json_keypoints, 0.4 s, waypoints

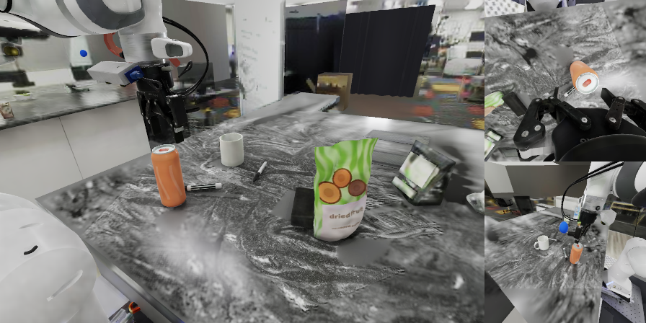R 312 132 189, 4 1 -100, -1 100 1, 87. Camera 33 -367 383, 65 62 -44, 67 -74 -5
{"arm": {"points": [307.7, 131.3, 308.8, 312.4, 78.8, 188.4, 311.7, 186.0, 189.3]}}

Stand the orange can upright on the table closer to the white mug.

{"arm": {"points": [310.1, 149.9, 313.8, 309.8, 96.2, 193.9, 309.5, 203.4, 193.7]}}
